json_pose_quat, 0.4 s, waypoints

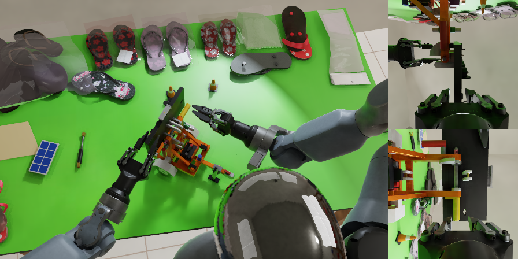R 516 -4 190, 63 78 1, 0 0 100, 31. L 429 133 243, 78 -61 14, 62 79 1, 30. Camera -38 104 1206, 43 -8 -90, -18 -98 0
{"right": {"position": [0.516, -0.004, 0.190], "rotation": [0.235, 0.234, 0.665, 0.669], "gripper": 0.031}, "left": {"position": [0.429, 0.133, 0.243], "rotation": [0.714, 0.219, 0.619, -0.244], "gripper": 0.030}}

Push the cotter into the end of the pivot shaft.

{"right": {"position": [0.486, -0.039, 0.189], "rotation": [0.222, 0.274, 0.657, 0.666], "gripper": 0.023}, "left": {"position": [0.423, 0.136, 0.242], "rotation": [0.708, 0.220, 0.623, -0.249]}}
